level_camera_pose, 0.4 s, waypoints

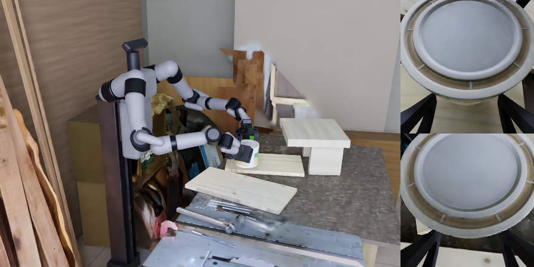R 188 725 1669, 31 65 69, 90 2 -43, 64. L 216 720 1775, -5 65 -76, -100 1 8, 65. Camera 815, 0 34 94, 100 0 0
R547681667531565569590502457064 L554680694495565424400501508065

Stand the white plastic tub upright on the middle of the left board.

R562679683528562573593500464063 L566678703496563422400501506063
